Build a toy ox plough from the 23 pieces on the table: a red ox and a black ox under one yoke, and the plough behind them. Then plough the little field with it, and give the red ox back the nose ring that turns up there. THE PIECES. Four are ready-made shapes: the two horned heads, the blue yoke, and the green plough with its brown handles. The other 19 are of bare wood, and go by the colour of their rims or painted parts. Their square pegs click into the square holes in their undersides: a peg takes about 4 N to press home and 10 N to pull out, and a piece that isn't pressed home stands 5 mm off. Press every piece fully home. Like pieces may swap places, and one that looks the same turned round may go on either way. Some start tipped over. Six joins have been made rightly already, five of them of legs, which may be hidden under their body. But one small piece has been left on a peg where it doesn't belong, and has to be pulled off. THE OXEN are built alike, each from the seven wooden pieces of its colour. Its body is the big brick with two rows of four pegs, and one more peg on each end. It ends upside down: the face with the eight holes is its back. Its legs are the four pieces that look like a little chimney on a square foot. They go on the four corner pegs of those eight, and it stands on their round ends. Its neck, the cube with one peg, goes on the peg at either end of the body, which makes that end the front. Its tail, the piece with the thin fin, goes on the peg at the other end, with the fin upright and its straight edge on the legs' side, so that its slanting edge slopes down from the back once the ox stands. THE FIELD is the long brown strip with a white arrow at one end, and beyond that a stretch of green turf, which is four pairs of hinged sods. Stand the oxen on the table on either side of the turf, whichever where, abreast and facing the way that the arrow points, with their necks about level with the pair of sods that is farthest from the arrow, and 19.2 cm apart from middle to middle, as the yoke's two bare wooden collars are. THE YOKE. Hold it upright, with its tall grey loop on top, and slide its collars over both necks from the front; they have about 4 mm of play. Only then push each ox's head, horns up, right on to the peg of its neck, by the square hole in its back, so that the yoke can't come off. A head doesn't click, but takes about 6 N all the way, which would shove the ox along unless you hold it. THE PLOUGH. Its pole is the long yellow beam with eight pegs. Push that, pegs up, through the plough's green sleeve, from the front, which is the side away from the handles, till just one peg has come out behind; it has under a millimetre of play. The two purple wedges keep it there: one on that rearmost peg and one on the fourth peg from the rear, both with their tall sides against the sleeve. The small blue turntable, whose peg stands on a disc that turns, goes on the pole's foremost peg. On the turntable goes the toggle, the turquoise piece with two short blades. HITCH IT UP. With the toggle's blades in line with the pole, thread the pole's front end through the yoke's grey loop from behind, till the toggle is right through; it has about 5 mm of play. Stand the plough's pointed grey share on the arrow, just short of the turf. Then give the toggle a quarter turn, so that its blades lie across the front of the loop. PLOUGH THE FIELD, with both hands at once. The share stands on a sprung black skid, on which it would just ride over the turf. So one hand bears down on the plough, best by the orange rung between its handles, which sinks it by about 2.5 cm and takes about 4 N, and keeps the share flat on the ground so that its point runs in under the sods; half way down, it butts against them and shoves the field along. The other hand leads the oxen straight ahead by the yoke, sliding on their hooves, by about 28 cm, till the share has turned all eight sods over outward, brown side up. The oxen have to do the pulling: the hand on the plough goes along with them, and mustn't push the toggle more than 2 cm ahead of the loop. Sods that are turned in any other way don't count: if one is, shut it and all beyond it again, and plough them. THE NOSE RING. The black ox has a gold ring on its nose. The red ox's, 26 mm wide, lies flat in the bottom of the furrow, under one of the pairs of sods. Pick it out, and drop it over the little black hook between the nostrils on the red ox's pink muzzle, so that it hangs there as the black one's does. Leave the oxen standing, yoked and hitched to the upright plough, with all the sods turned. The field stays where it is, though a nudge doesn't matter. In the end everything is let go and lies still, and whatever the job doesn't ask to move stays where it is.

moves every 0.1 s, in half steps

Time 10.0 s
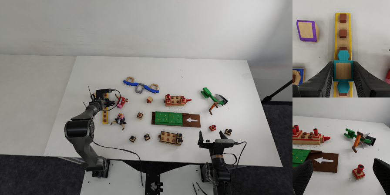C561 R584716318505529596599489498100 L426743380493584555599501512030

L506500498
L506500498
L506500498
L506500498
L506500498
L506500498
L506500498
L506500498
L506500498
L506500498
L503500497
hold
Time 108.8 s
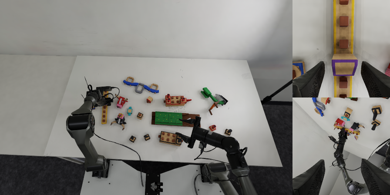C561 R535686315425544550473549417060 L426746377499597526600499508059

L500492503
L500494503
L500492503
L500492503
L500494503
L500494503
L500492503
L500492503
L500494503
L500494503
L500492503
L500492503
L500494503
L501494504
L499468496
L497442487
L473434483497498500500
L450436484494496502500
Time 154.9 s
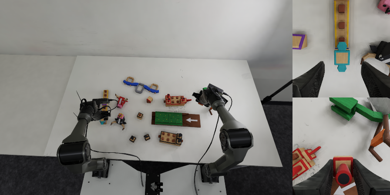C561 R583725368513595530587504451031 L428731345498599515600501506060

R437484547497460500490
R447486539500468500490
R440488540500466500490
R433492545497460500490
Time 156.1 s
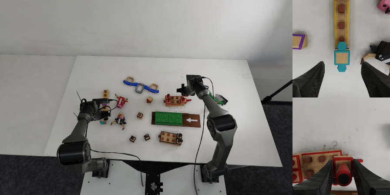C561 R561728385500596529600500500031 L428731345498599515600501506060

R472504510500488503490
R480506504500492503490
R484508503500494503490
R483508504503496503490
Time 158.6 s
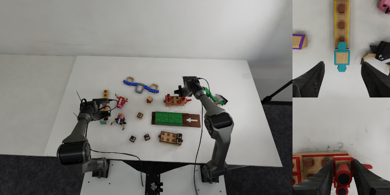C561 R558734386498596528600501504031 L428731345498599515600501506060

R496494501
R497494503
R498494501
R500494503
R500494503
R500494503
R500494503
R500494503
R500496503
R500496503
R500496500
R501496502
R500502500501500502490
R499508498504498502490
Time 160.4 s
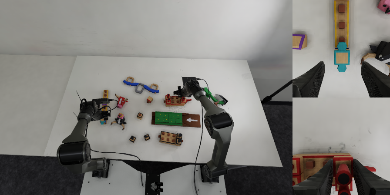C561 R557736386497595530600502506031 L428731345498599515600501506060

R502498496
R502498496
R502498496
R502498496
R502498496
R502500496
hold
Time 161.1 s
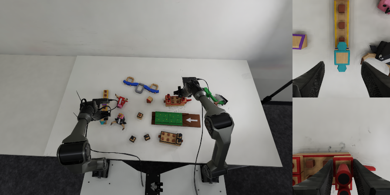C561 R557735386497595530600502506031 L428731345498599515600501506060

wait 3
R500504500
R500510500
R500510500
R500510497
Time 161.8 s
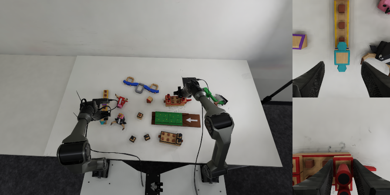C561 R557736386496595530600502506031 L428731345498599515600501506060

R500510497
R500510497
R500510497
R499510498
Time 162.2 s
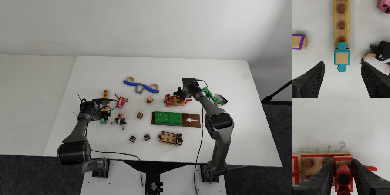C561 R557737386496595530600502506031 L428731345498599515600501506060

R499512498
R500516500
R502514499
R500512497
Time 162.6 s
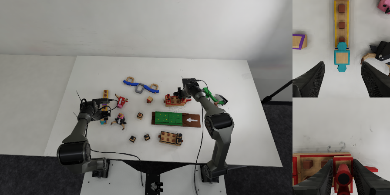C561 R557738386496595531600502506031 L428731345498599515600501506060

R500512497
R502510499
R502510499
R502510499
R502510499
R502510499
R502510499
R500508497
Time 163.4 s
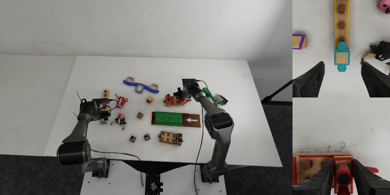C561 R557738386496595531600502506031 L428731345498599515600501506060

R500506500
R500504500
R502504499
R500504500
R500504500
R502504499
R502504499
R500504500
R500504500
R500504497
R501520492494500499490
R503534485490500498490
R506544479487500497490
R507554474485502497490
R507560471482502497490
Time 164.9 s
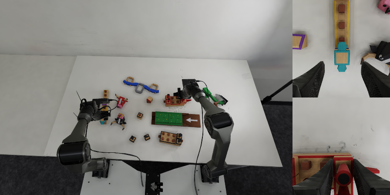C561 R557739386496595531600502506031 L428731345498599515600501506060

R507564465479500497490
R507562465481500495490
R509562467481500495490
R505538481489500499490
R502512496497500500490
R500510497497500500490
R500506500500500500490
R500506500
R500508500
R500508500
R500508500
R500508500
R499508498
R500506500
R500506500
R500506500
R500508500
R500508500
R500506500
R499506498
R502522490494500499490
R505538481489500499490
R507548474485500497490
R506560466481500495490
R508568462478500495490
R511576457475500495490
R511576457475500495490
R510574458475500495490
R505542478487500497490
R501514494497500500490
R500510497497500500490
R500506500500500500490
R500506500
R500508500
R500508500
R500508500
R500508500
R499508498
R500508500
R500506500
R500508500
R500506500
R499506498
R499506498
R500508500
R503526487493500498490
R505544478487500497490
R507556468482500497490
R511570460478500495490
R510580453474500493490
R512588449471500493490
R512584451472500495490
R512584451472500495490
R507548474485500497490
R502512496497500500490
R500506500500500500490
R500504500500500500490
R500506500
R500506500
R499506498
R499506498
R500506500
R500506500
R500506500
R499506498
R499506498
R500506500
R500506500
R500506500
R500506500
R500506500500500500514
R499506498500500500505
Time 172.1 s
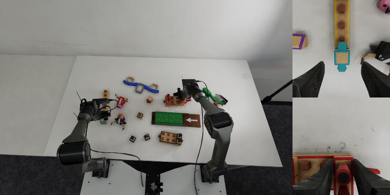C561 R557741386496595531600502506035 L428731345498599515600501506060

R499506498
R500496497
R502494499
R502494496
R502494496
R502494496
R502494496
R502494496
R502494496
R502494496
R502494496
R502494496
R503494497
R503494497
R500496497
R500494497
R502494499
R502494499
R501468489
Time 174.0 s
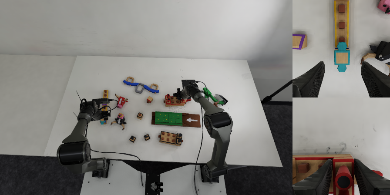C561 R557741386496595531600503506036 L428731345498599515600501506060

R502440480
R499422483501508504540
R495418488505516509540
R487424497509528514538
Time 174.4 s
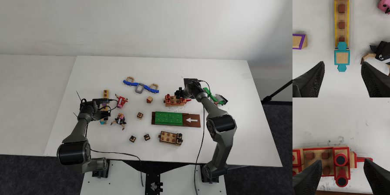C561 R558732382496595530600504500075 L428731345498599515600501506060

R484428503510536518519
R481434505509542521507
R481438505509544521500
R480444504507544520500
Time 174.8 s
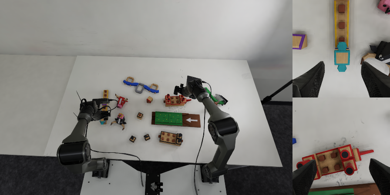C561 R556725382495594534597513477087 L428731345498599515600501506060

R481448503507542520500
R484454503504542520500
R484458503504542520500
R484464503501542520500
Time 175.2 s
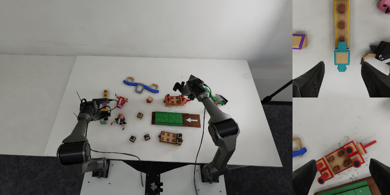C561 R554720382494594535586522455087 L428731345498599515600501506060

R483468501501542520500
R483474501500544518500
R482480500497544518500
R482488500497544518500
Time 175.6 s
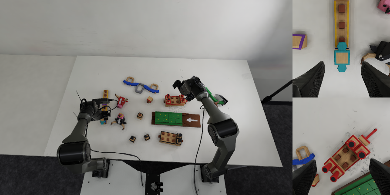C561 R551718381494594535570529434087 L428731345498599515600501506060

R484498500493542516500
R486510502492542515500
R484516500489542515500
R483524498487544513500
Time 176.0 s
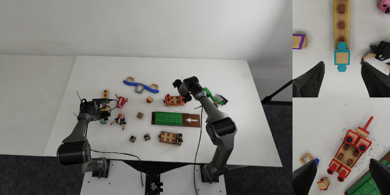C561 R549720381495595531550530419087 L428731345498599515600501506060

R483528498487544513500
R483532498486544512500
R485536497485542510500
R486538496485540507500
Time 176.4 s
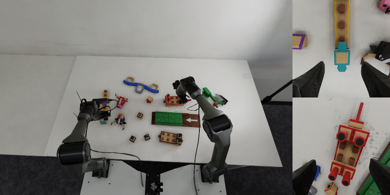C561 R548726380497597525526525407087 L428731345498599515600501506060

R486536496487536506500
R489530496488528505500
R492524499493520504500
R493520501496512501500
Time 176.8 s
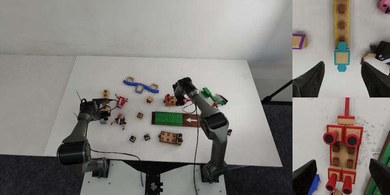C561 R547732379499598519511519402087 L428731345498599515600501506060

R493516504497508503500
R493516504498508501500
R494516505498506501500
R494516505498506501500
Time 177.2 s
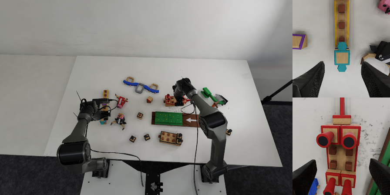C561 R547735378500599517507517402087 L428731345498599515600501506060

R494512505
R494506505
R494502505
R494500505
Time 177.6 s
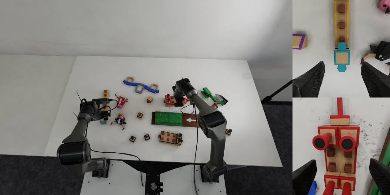C561 R547736378500599515506515401087 L428731345498599515600501506060

R494500505
R494500505
R494500505
R494498505
R495498507
R497496505
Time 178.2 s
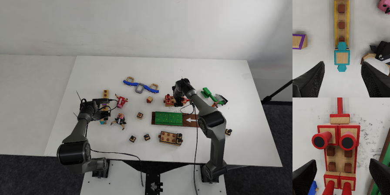C561 R546737378500599515506515401087 L428731345498599515600501506060

R498496504
R498498504
R498498504
R498498504
R498496504
R498496504
R498498504
R498498504
R498498504
R498498504
R497512505
R496526508
R496536508
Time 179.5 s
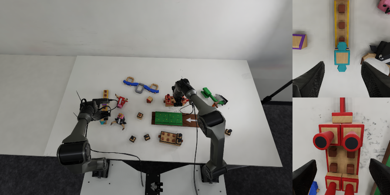C561 R546739379499599517506517402087 L428731345498599515600501506060

R498538504
R500534500
R500524497
R502518496
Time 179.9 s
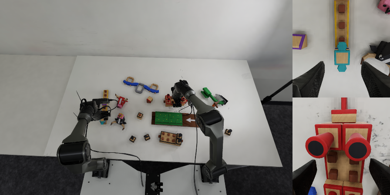C561 R545743380499599517506517402087 L428731345498599515600501506060

R502518496
R502522496
R503524497
R503524497
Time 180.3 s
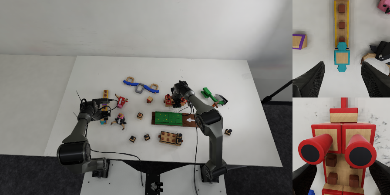C561 R545746381499599517506517402087 L428731345498599515600501506060

R502518496
R502512496
R503506495
R503506495
R503504495
R503504495
R503506495
R503504495
R503506495
R503506495
R503504495
R503504495
R503504495
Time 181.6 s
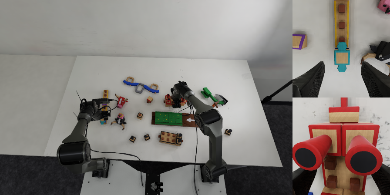C561 R545747381499599517506517402088 L428731345498599515600501506060

R503504495497502500460
R503506495497502500460
R503504495497502500460
R503504495499500498460
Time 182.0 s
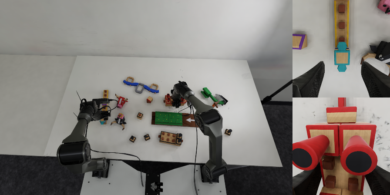C561 R545747381499599517506517402066 L428731345498599515600501506060

R503504495497500500460
R503504495497500500460
R503504495
R503504495
R503504495
R502504496
R502504496
R502504496
R502504496
R500504497
R502504496
R502504496
R502504496
R502504496
R502504496
R502484496 L516488523510508500500
R503464495 L534476544518516500500
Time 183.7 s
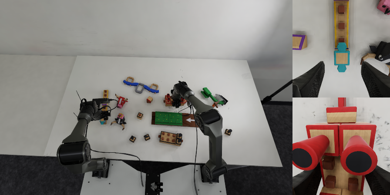C561 R545747381499599516506516402066 L429731346498599517600501505060

R503456497 L538472552521518501500
R515440496503500500490 L547468557524520498500
R524424501508498501490 L555468561526522497500
R529420504511498501490 L556470558525520495500
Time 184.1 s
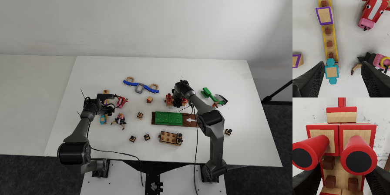C561 R547741379499599515505515401066 L436726355501596529600501494060

R544424500510498500490 L563472557525520495500
R555428494510498500490 L567474556522522495500
R558432491510498500490 L570478553520522496500
R561430489512496498490 L575484552519522495500
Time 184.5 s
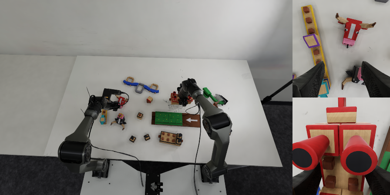C561 R554733377499598518506518402066 L446721363506592540598501482060

R561430486513496500490 L579488551519522495500
R560432484513496500490 L579490549516522494500
R540448492510498500490 L582494546516522494500
R521462501510498500490 L587498542513522494500
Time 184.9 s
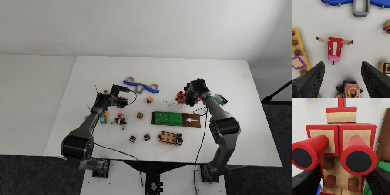C561 R562727375499598521507521402066 L458720370513588546595501470060

R508472504507498499490 L586502538513522494500
R505476503506498501490 L588508534511520494500
R505474506506498501490 L589514532511520494500
R505474506507498499490 L587516529509520495500
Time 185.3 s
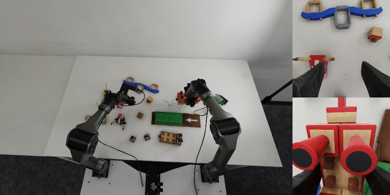C561 R563727374499598521507521402066 L471721375521585549591501459060

R504474507507498499490 L586524525507520496500
R505474509507498499490 L588528521507518496500
R505474506507498499490 L585532518505518496500
R504474507507498499490 L583536512503516497500
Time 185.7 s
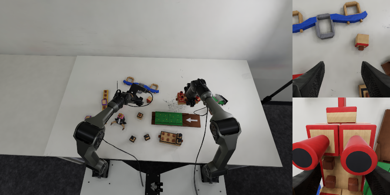C561 R562727374499598521507521402066 L485726377527583548586501449060

R505474509507498499490 L576538510503516497500
R504474507507498499490 L566536508503512497500
R505474509507498499490 L555530506503510497500
R505474509507498499490 L544526505503508497500
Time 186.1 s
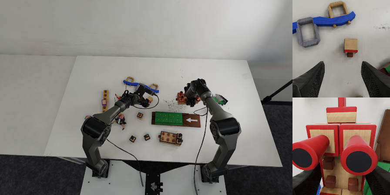C561 R562727374499598521507521402066 L494732378530583546583501444060

R505474509507498499490 L535522507502506499500
R505474509507498499490 L529520507
R505474509507500499490 L526516507
R504476507507500499490 L524514506503504497500
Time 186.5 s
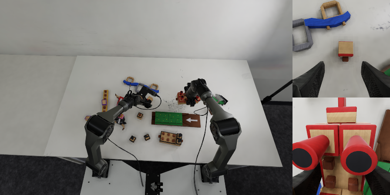C561 R562726374499598522508522403066 L497735378531583546581502442060

R505480506 L521514506
R504486505 L519514507
R504488505 L521514506
R504488505 L518510503
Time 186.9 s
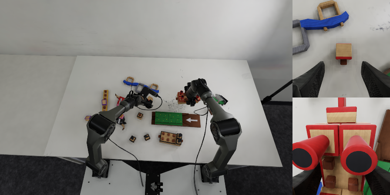C561 R562725375499597523508523403066 L499737379532583546581502441060

R504488505 L514506501
R504488505 L510502502
R504490505 L508502504
R504492505 L508502504
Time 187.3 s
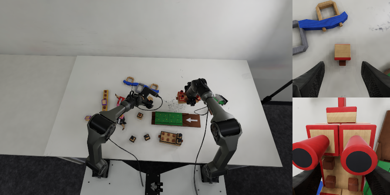C561 R563724375499597524508524403066 L500738379532583546580502440060

R503494503 L508502504
L507502502
L507504502
L507504502
L507502502
L508502501
L508504501
L507504502
L507504502
L510516509496500501500
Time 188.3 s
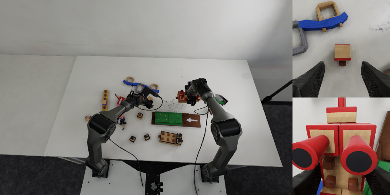C561 R563724375499597524508524403066 L500738379532583546580502440060

L515528518494500502500
L517534520493500504500
L513536515494500502500
L510532512
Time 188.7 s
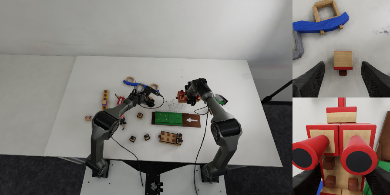C561 R563724375499597524508524403066 L502742382531585543580501441060

L506522508
L506518508
L508516509
L510516509
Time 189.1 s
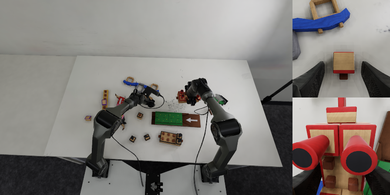C561 R563724375499597524508524403066 L503745383530585542580501440060

L512516511
L512516511
L510512509
L509508508
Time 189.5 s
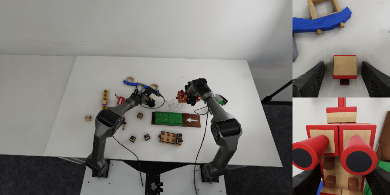C561 R563724375499597524508524403066 L503748384530585542580501441060

L508504504
L508502504
L507502502
L507502502
L507502502
L507502502
L507502502
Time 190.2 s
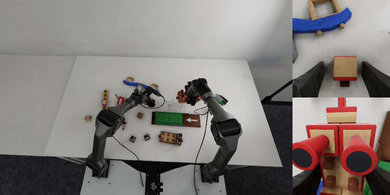C561 R563724375499597524508524403066 L503748385530585543580501441060

L507502502
L506502501
hold
hold
hold
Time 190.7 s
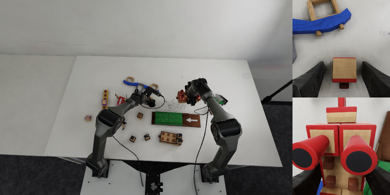C561 R563724375499597524508524403066 L504748385531585543581501441060

L503500500498500501460
L502500499498500501460
L502500499498500501460
L497502497498500501470
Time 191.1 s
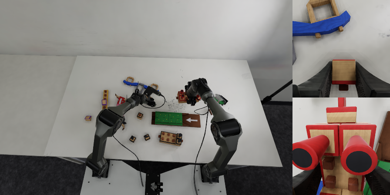C561 R563724375499597524508524403066 L505748385531585543581501441031

L497502497498500501470
L496502495498502501470
L496502495
L496502495
L496502495
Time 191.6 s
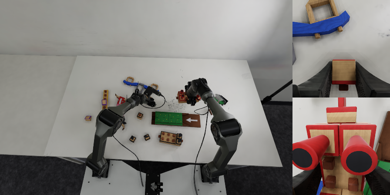C561 R563724375499597524508524403066 L505748385531585543580501440031

L495502497
L495502497
L495502497
L495504497
L495502497
L496502498
L495502497
L495502497
L495502497
L496502498
L496474495
L498444491500502503490
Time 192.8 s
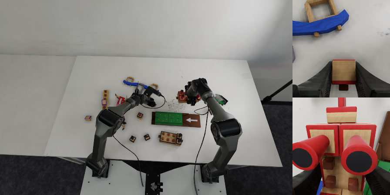C561 R563724375499597524508524403066 L504747384531585542580500440031

L505426481505510506490
L514414473510520509490
R475488489512496505490 L522420458516530513490
R449476480523492509490 L525430448518534516490
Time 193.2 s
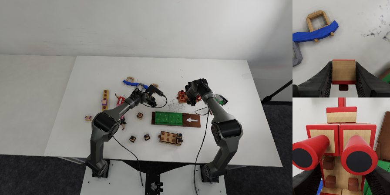C561 R562722374499596526508526404066 L507734379532584543573506432031

R452480483522492508490 L516454460514528514490
R438480479527490511490 L511458457513528515490
R433478472530488514490 L509454451515530518490
R447484477525490511490 L506462461514524514490
